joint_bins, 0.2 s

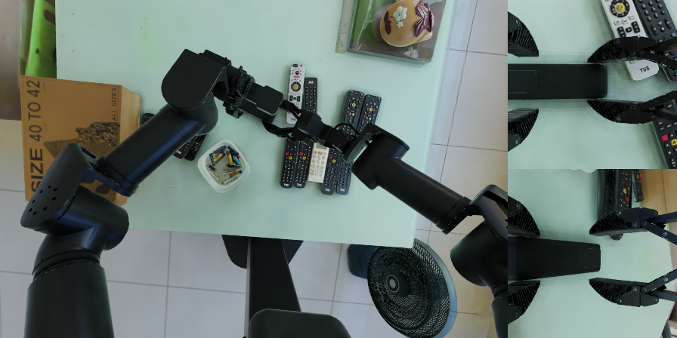R joints -42 -25 92 -64 -42 -6 11, 405 66 23, 28 77 -57, 94 -34 0, 51. L joints -42 33 -64 -79 -26 17 -71, 434 149 58, -7 -16 -98, -94 35 1, 62. Camera 330 112 788, -13 -2 -99, 10 -100 0

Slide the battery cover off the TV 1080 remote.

128 128 128 128 128 128 128 24 129 126 128 133 128 127 130 45
